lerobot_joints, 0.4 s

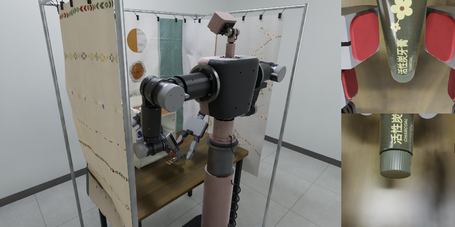R joints -84 97 91 -82 34 91 -97, 300 7 73, -5 65 -75, 100 8 1, 106. L joints -96 -92 -82 94 -28 -94 76, 298 46 60, 0 -50 -87, 100 1 0, 25. Camera -596 848 805, 72 -60 -34, -64 -77 0
{"right_j1.pos": -83.9, "right_j2.pos": 96.6, "right_j3.pos": 90.9, "right_j4.pos": -81.7, "right_j5.pos": 34.1, "right_j6.pos": 91.1, "right_j7.pos": -96.7, "right_grip.pos": 100, "left_j1.pos": -96.2, "left_j2.pos": -92.0, "left_j3.pos": -82.1, "left_j4.pos": 93.7, "left_j5.pos": -28.5, "left_j6.pos": -94.4, "left_j7.pos": 76.2, "left_grip.pos": 23}

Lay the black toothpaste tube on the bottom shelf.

{"right_j1.pos": -83.9, "right_j2.pos": 96.6, "right_j3.pos": 90.9, "right_j4.pos": -81.2, "right_j5.pos": 34.1, "right_j6.pos": 90.8, "right_j7.pos": -97.1, "right_grip.pos": 100, "left_j1.pos": -96.2, "left_j2.pos": -92.0, "left_j3.pos": -82.1, "left_j4.pos": 93.7, "left_j5.pos": -28.5, "left_j6.pos": -94.4, "left_j7.pos": 76.2, "left_grip.pos": 23}
